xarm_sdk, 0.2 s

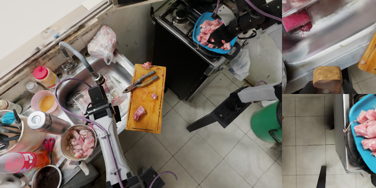R 278 -348 424, 43 0 -90, 4 -100 1, 90. L 322 219 282, 15 0 -99, -43 -90 -7, 20. Camera 114 193 1064, 25 -19 -95, -63 -77 -1
right.set_servo_cartesian([278.5, -347.5, 424.0, 179.1, -25.4, 2.4])
right.set_gripper_position(850)
left.set_servo_cartesian([322.5, 219.0, 282.4, -176.0, -7.8, -25.9])
left.set_gripper_position(187)

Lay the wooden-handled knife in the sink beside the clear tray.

right.set_servo_cartesian([273.0, -299.1, 401.8, 179.7, -15.9, 16.5])
left.set_servo_cartesian([401.5, 239.0, 304.8, -186.4, -17.1, 2.6])
left.set_gripper_position(0)
